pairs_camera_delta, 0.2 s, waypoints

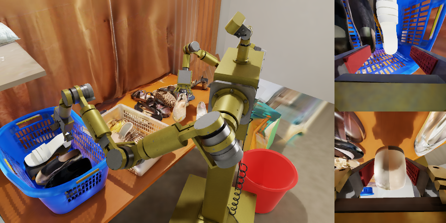R 98 -69 1580, -11 99 -10, 99 9 -13, 56. L -513 100 1174, -41 44 80, -58 -80 15, 82. Camera 966, 0 -83 -56

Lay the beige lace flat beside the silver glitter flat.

R: position x=+27 y=+31 z=+32 rotation rx=+0.2 ry=-0.8 rz=-1.5 grip=-41 | L: position x=-21 y=+30 z=+26 rotation rx=+0.8 ry=+0.5 rz=+0.5 grip=+1
